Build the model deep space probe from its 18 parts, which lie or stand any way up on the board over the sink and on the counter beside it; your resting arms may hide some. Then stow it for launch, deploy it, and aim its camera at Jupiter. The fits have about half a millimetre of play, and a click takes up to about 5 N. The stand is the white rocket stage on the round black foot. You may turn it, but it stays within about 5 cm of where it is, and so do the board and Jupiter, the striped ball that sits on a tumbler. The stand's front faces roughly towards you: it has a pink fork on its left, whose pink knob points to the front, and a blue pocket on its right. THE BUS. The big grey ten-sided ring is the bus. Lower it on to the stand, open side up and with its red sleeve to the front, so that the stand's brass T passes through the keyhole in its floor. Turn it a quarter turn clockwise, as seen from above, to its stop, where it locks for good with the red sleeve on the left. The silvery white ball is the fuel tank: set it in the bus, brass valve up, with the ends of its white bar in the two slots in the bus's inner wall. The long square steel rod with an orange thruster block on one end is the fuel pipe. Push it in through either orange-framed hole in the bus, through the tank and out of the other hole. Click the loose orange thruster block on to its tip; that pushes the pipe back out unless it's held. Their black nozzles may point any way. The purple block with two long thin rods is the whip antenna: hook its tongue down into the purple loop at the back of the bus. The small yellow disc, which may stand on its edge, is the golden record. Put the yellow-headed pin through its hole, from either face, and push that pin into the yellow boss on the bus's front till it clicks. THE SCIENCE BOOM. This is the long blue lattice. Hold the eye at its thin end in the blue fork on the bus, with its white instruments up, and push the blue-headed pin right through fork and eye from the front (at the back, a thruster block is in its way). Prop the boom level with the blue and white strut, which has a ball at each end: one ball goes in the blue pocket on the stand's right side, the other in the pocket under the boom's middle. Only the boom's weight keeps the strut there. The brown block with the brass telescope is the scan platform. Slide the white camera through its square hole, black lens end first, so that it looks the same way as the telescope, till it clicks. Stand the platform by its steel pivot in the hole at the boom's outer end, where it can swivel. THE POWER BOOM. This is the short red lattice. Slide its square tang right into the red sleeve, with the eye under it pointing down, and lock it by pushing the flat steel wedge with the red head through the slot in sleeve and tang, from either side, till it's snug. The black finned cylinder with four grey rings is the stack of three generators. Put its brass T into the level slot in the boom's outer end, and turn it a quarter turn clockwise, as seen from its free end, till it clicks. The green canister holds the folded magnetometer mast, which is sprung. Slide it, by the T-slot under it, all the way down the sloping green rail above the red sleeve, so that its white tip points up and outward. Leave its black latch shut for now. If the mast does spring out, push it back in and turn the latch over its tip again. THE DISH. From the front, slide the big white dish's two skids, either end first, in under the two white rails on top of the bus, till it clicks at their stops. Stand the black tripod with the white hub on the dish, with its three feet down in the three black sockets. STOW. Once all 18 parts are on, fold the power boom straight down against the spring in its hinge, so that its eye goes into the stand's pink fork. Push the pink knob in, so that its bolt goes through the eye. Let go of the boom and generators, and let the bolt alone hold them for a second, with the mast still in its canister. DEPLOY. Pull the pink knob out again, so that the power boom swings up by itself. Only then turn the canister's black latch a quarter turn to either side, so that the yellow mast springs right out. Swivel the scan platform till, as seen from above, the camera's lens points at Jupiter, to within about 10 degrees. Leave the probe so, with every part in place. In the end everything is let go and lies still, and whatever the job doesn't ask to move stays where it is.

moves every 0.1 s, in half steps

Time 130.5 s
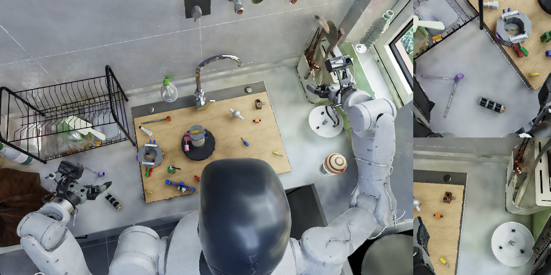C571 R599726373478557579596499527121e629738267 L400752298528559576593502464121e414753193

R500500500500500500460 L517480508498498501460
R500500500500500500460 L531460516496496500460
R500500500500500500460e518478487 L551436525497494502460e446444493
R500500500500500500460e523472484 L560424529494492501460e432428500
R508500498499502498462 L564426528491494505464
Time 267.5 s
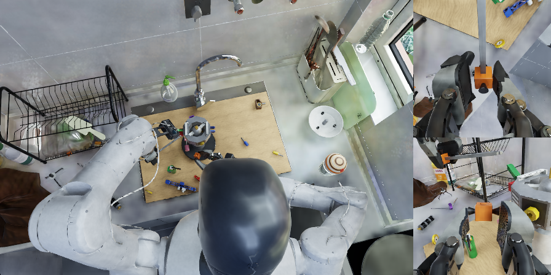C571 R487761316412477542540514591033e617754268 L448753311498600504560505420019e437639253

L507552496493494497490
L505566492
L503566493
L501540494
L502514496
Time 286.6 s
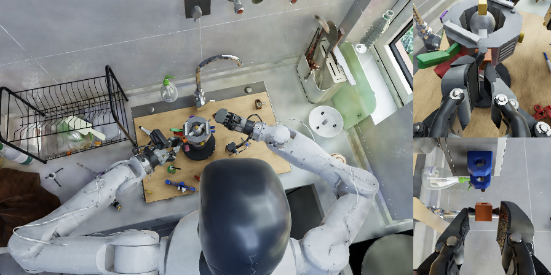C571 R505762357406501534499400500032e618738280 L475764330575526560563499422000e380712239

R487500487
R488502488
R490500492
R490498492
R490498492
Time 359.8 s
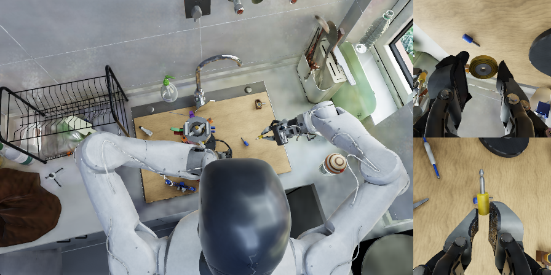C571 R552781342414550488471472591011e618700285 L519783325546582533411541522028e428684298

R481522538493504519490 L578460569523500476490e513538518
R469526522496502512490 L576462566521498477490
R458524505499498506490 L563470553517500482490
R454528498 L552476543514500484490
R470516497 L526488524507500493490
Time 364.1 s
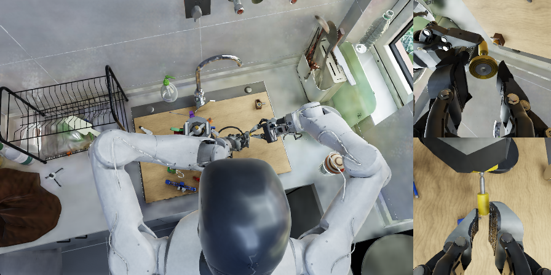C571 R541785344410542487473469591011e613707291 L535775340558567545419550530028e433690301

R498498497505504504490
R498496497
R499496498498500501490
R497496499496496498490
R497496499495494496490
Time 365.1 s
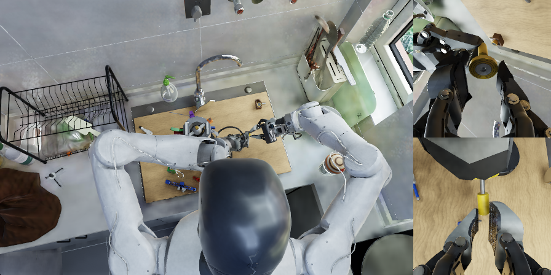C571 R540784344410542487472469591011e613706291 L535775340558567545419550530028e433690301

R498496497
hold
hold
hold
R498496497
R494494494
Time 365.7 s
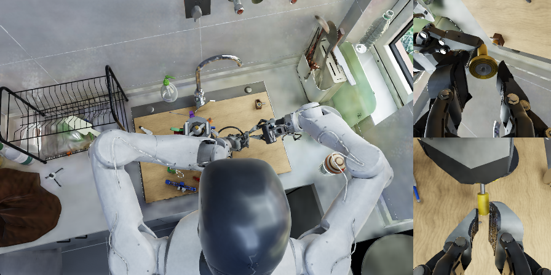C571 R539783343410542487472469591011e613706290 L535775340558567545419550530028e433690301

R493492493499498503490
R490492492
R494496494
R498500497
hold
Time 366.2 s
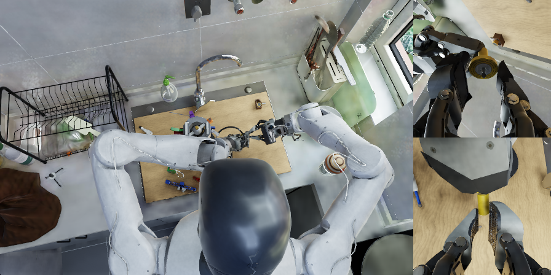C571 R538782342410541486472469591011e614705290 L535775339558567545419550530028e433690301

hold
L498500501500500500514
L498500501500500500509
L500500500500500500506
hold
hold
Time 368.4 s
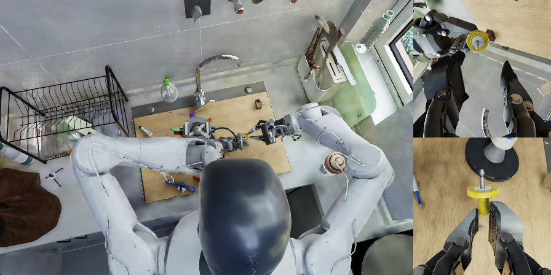C571 R538782342410541486472469591011e614705290 L525767334555571543417554517037e422685295

L453466489466472495500
R492488491488504500490 L450462488465470493500
R486476481479508501490 L449462487464470492500
R477460470469512500490 L448460488463470493500
R475452464462514500490 L447460490464470494500
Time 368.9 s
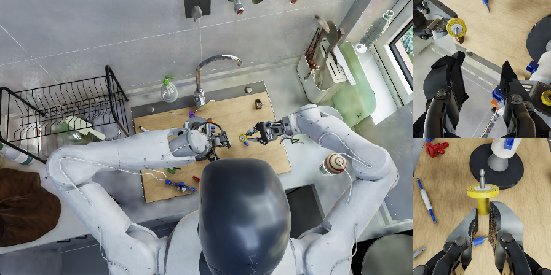C571 R535777337409538485479486597011e615702288 L511759329549582530421556475037e410682287

R473448460461514501490 L452460494465470493500
R473448460461514501490 L452464494467470492500
R472448458461514501490 L452466494468472494500
R474450457462514500490e488438488 L453466496469472496500e482474467
R474452457462514500490e479432492 L457468498472474496500e487470468
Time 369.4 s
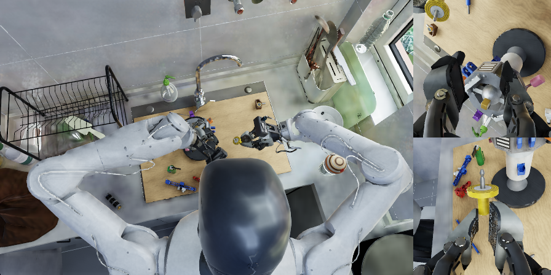C571 R528764328406531487494523597011e616690285 L499751326547587515435546440037e403679279

R474456457461512498490 L456472497475476497500
R472460458461512498490 L465478496479480496500
R471462461461512498490 L471482499482482497500
R473476467464510499490 L482490502490490499500e503476486
R475490475468508498490e490488499 L491498505e510472489
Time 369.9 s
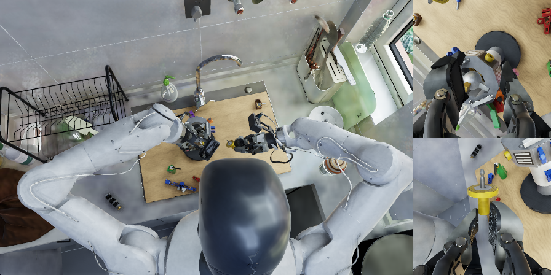C571 R521755320404527488504552585011e608677284 L492747324548587507445536425037e401675274

R473502479468508498490e506508501 L496500505
R467498485467510504490 L498500504
R464508484462512503490
R461516482459512502490 Le510478494
R458520481456512501490e480518522 Le514474492
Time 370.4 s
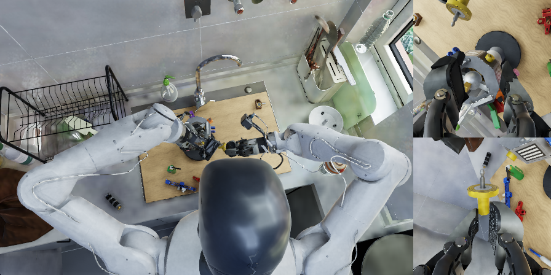C571 R512757317403522492513579559011e605679287 L492747324548587507445536425037e403671274

R456522482453512501490e488526522 L495500503
R455520483454512502490
R453522482454512502490
R453522482454512502490e514548515 Le512478493
R456520482454512502490e531560509 Le515472491
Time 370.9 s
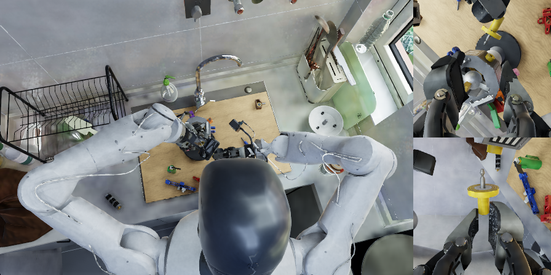C571 R501763314402520496519596520011e602686292 L492747324548587507445536425037e405668273

R464506492461514505490
R470506490470510504490
R482504490485504502490e511524503
R492500491e511516498 Le505490497
R499494498 Le505490497
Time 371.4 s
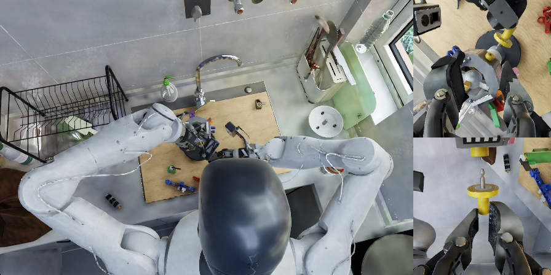C571 R496764313402518499518598502011e605693293 L492747325548588507445536425037e406665272

R499496498
hold
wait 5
R498500508
R497500514
R498502515
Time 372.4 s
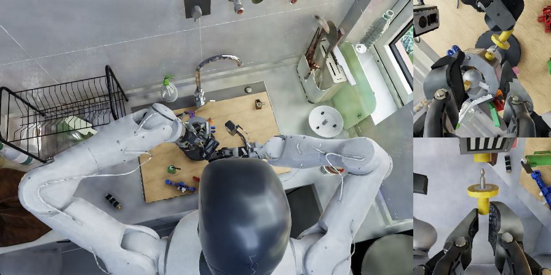C571 R496764314402517499517598502011e605694293 L492747325547588507445536425037e407665272

R497502511e509516499
R496502509e511518498
R497498511
R499500510
R499502510
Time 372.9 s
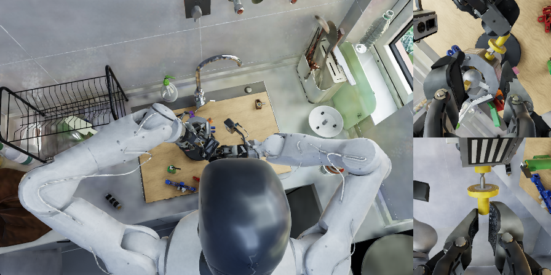C571 R495764316402517499517598502011e606696293 L492747325547588507445536425037e407665272

R498502508
R499500506
R499500503
hold
hold
R497502507503502501490
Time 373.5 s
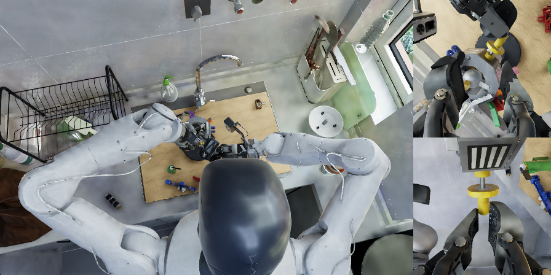C571 R495764317402518499517598502011e606696293 L492747325547588507445536425037e407665272

R496502509
R495500510
R495500510
R497500507
hold
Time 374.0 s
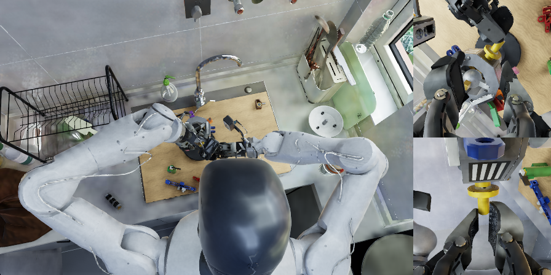C571 R494764319401517500517598503011e605697294 L492747325547588507445536425037e407665272

hold
hold
R500500500500500500514
R500500500500500500509
R500500500500500500506
hold
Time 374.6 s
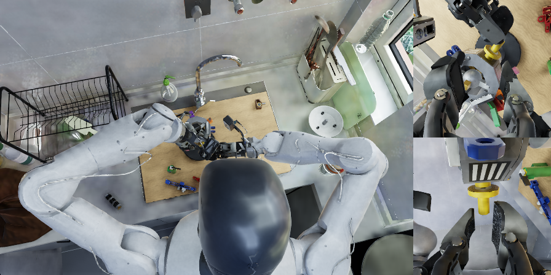C571 R494764319401517500517598503020e606697294 L492747325547588507445536425037e407665272

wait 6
R516496499
R533494501
R549492503
R556490503
R535494504e536504478
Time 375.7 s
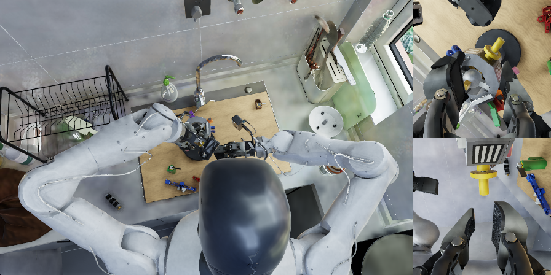C571 R503763319402517500517598503020e611696290 L492747325547588507445536425036e407665272

R514498503e519508488
hold
hold
hold
R501500497500500500480 L476498491
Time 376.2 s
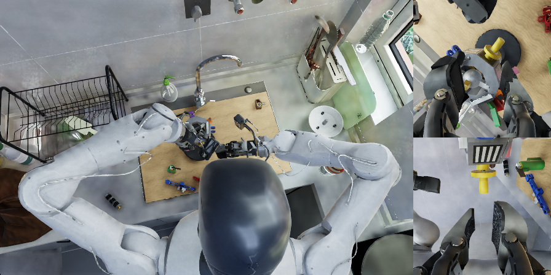C571 R504763320401517500517598503014e613696289 L491747325547588508445536425036e405666270

R501500497500500500480 L452494483
R493500497499510503491 L428490474
R489502497501518506500 L414488471
R484504489501522509500 L414488471e442534425
R481506488499526510500e516534495 L420486474e468500421
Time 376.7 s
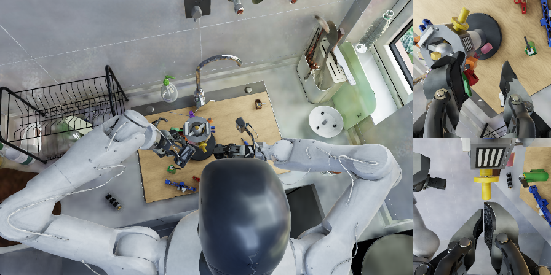C571 R501763320402512514513599503000e614698289 L471745318547588507444536425036e392672256

R481506484497526511500e517544497 L423488475
R481504488497528514500 L421488476
R480504487498528513500 L426490475
R479506485500526512500 L428490479
R480504482499522510500e498556504 L435490479e496496444
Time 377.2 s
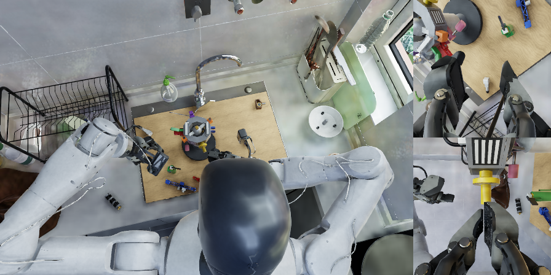C571 R496763318408502539503600502000e614708290 L453742312548588507444536425036e389671239

R481504484497520511500e498562501 L439490481e502492447
R490502492498514508500 L463494493
R496504493 L487496498
hold
hold
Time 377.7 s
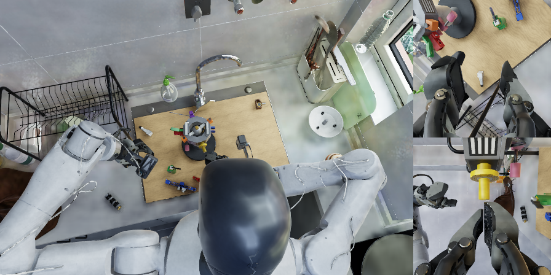C571 R494764317411499546499600501000e614715290 L446741310548588508445536425036e389670234

hold
R496500505
R495500510
R495502515
R497502514
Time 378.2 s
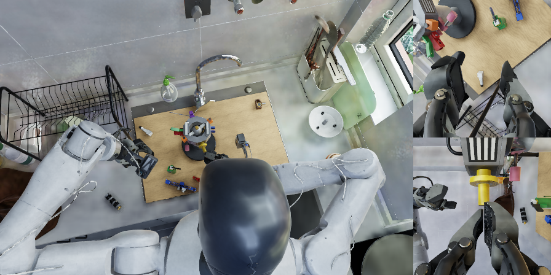C571 R494764318411499546499600501000e613715290 L446741310548588508445536425036e389670234

R496500509e504510495
R497500507e507512493
R502500508
R502500508
R502500508
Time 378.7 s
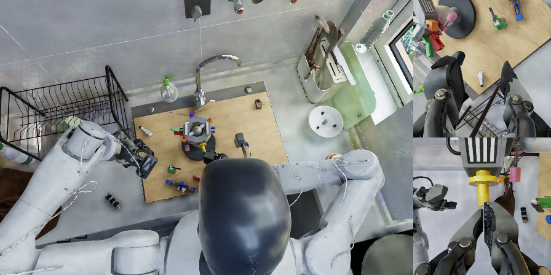C571 R493764318411499545499600500000e615716289 L446741310547588508445536425036e389670234

R502500508
R502500508
R502500508
R502500508
R502500508
R502500508
R502500508
R502500508
R502500508
R502500508
R516500495500502500525
R527500483500502500525
R554494469500502500519
R577488464
R595480460e595488399
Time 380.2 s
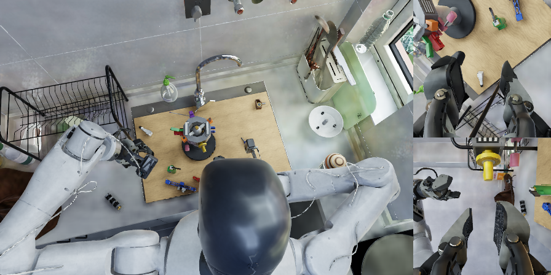C571 R504762311410499545499600501024e624715281 L446741310547588508445536425036e389670234

R601472459500500500500e601488367
R581480464507496500500
R557490467514490501500
R518506468518482503500
R494518475523476502500
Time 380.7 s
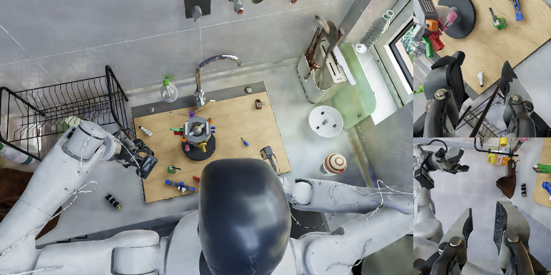C571 R517759300406493533497599512024e636714264 L446741310547588508445536425036e389670234

R469532470529468501500
R457538465533462501500e463540558
R452540464533460501500e458546554
R453538466533460501500
R453540473533464489500
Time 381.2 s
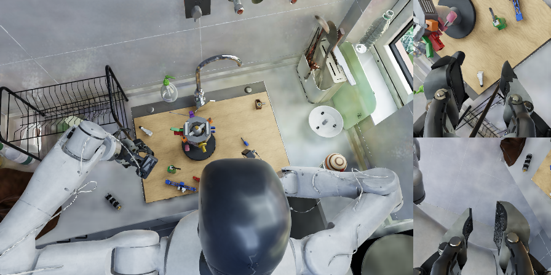C571 R507769291401489497489591539024e627721277 L446741310547588508445536425036e389670234

R454540479536470478500
R460532489534478467500e480486524
R467528499532484461500e487472517
R470518504532488461500
R471520502533490458500
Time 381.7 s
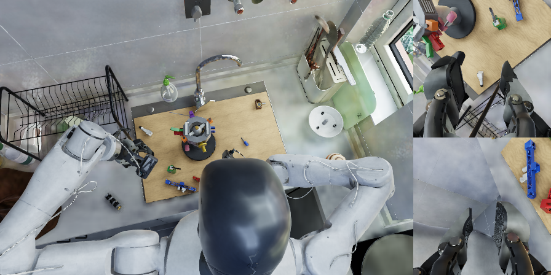C571 R498779290405526483510577564024e620715285 L446741310547588508445536425036e389670234

R470520497533488458500
R469520496531486459500
R468520498530488458500
R469520496530488458500
R468520494530486458500e423462538
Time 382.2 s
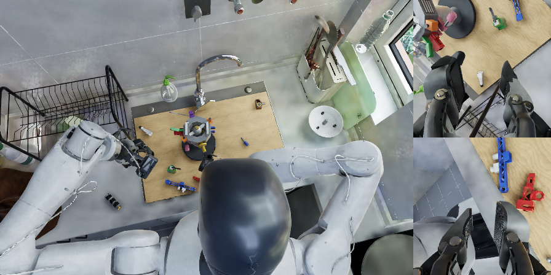C571 R492787291425565489529548583024e605703294 L446741310547588508445536425036e389670234

R469522496530486458500e410466537
R466522495531486459500
R467524497532488457500
R467524497530488458500
R467522497529486459500
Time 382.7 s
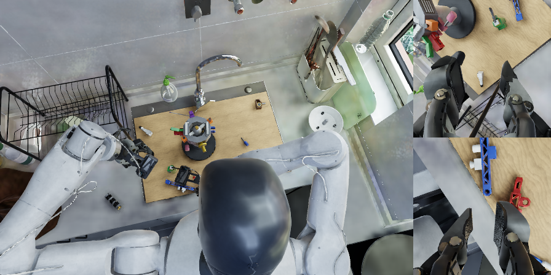C571 R486793291457590505533511594024e579694301 L446741310547588508445536425036e389670234

R473520498526488465500
R476516499521490473500e403490492
R487510498511496484500e450500495
R490502499
hold
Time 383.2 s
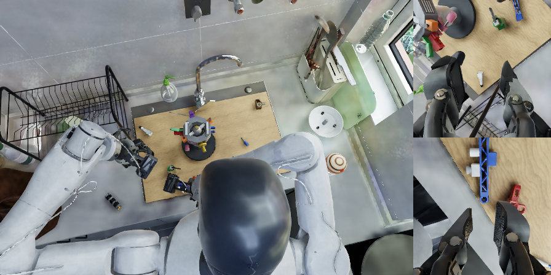C571 R483796291472595514529495596024e562691300 L446741310547588508445536425036e389670234

hold
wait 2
R493524504498500501500
R485550507496498500500
R487558506
R487554506
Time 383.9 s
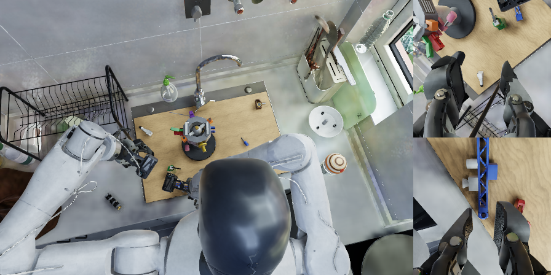C571 R480804293471595512528496596024e559697301 L446741310547588508445536425036e389670234

R490538504e494544506
R496526500e501538506
R497514499
R500504500
hold
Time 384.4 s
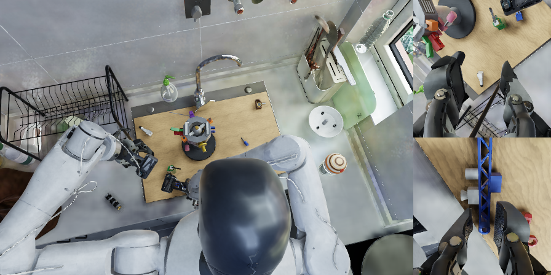C571 R479809293471595512528496596024e558703301 L446741310547588508445536425036e389670234

hold
R503502501498500501475
R503502501498500501475
R500500500500500500487
R500500500500500500488
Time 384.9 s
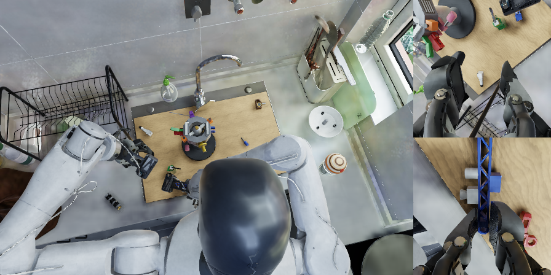C571 R479809293471595511528497596013e558702301 L446741310547588508445536425036e389670234

R500500500500500500488
R500500500500500500488
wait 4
R500488500
R500474500
R500458500
R501448502
R500466504
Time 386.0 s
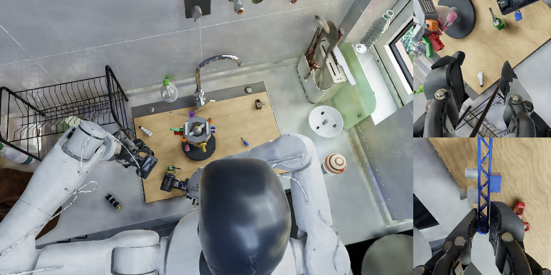C571 R479801293471595511528497596013e560698301 L446741310547588508445536425036e389670234

R500488504e511504503
Re507510503
hold
hold
hold
R494488501497508511490
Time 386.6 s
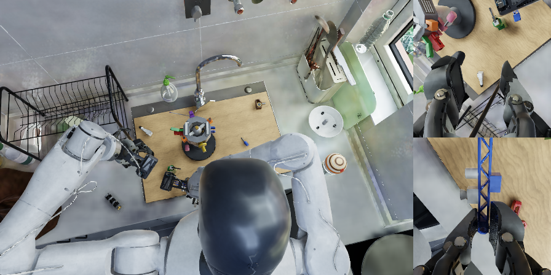C571 R478800293470595512529497596013e562699302 L446741310547588508445536425036e389670234

R489476505496514521490
R486464508494520532490
R484456508492524540490
R485454509491526543490
R485454509491526546490
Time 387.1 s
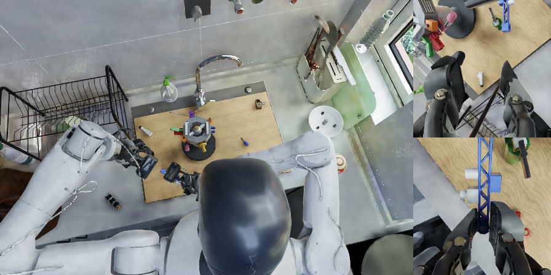C571 R473790295443581516544514589013e578707303 L446741310547588508445536425036e389670234

R485454509491528546490
R485454509490528544490
R484454508488526545490
R485456509490528544490
R493458511491528543490
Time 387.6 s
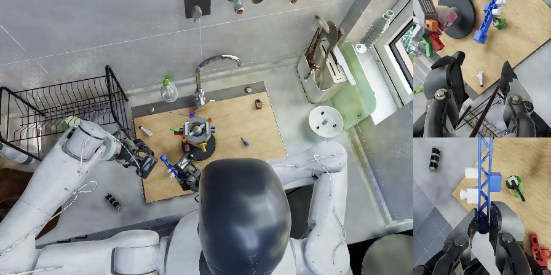C571 R468776299420553529553540574013e594725298 L446741310547588508445536425036e389670234

R497458511491528543490
R526460524496532540490e553580453
R551464530500534538490
R581470539503538536490
R597472543506540532490
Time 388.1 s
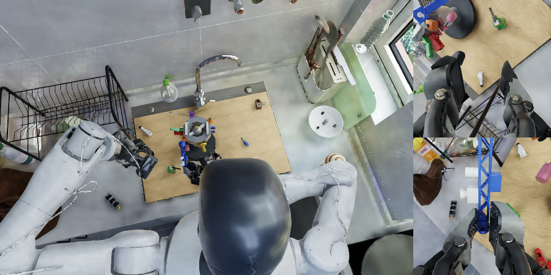C571 R478765307419522555555559559013e607742286 L446741310547588508445536425036e389670234

R607474547506542529490
R608474549506542529490
R609476548506542529490
R608474546507542531490
R607474547509542530490
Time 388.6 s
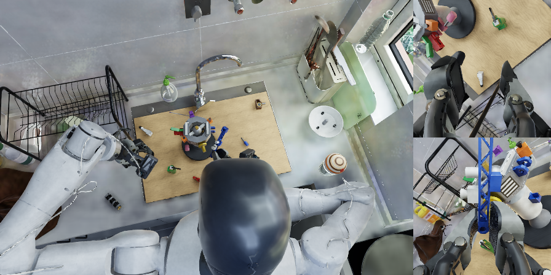C571 R505755320443496582556571543013e621748270 L446741310547588508445536425036e389670234

R605474548508542528490e522524444
R600476549508542528490e513524452
R600480549508540528490
R574500551505530520490
R550514554503522512490
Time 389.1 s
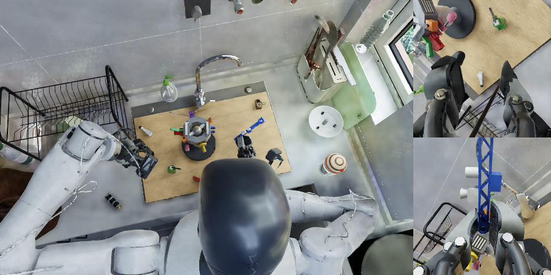C571 R528750333475480595550581531013e623752262 L446741310547588508445536425036e389670234

R519534561502512508490
R499546567502506503490e472526508
R491550562e470526509
R491542550
R493524528
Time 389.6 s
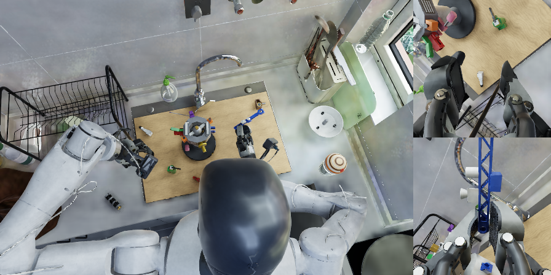C571 R528760347480479596550582529013e617757264 L446741310547588508445536425036e389670234

R496506509
hold
hold
hold
L522502510499494494488
L543504520495488489488
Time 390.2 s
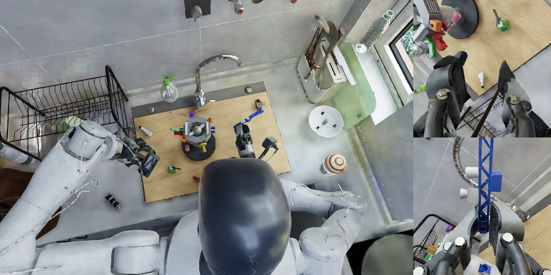C571 R528761348480478596550582529013e617757264 L448741311549587509447537424032e389670234

L562506525491484485493e528462542
L570506530489482483500e545442550
L571512531488480484500
L578512534488478481500
L584510537487476480500e545466562
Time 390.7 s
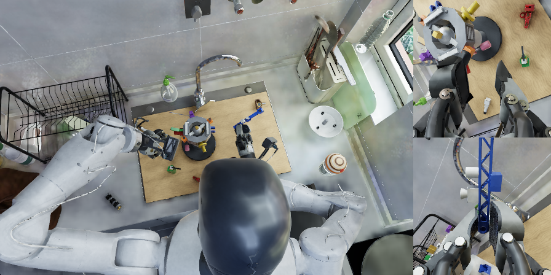C571 R528761348480478596550582529013e617757264 L469742320563577512472537412025e398661249

L587510538487476480500e547472565
L590514539487476480500
L592512539487474480500
L592512539487474480500
L594512538488476477500e532516567
